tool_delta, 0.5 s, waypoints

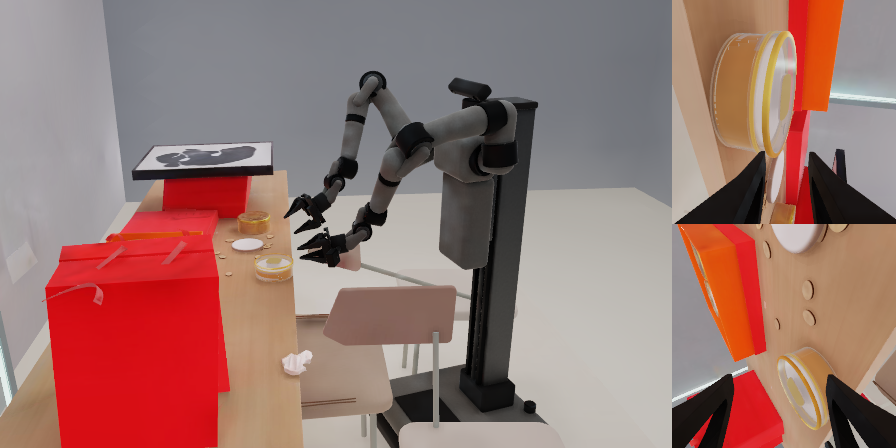R -138 702 1928, -79 47 -39, 50 87 5, 58. L -100 739 1780, -97 22 -4, -22 -97 -3, 27. Camera 804, 0 34 94, 100 0 0

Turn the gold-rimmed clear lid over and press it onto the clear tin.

R500500500500500500502 L505522471499501501523
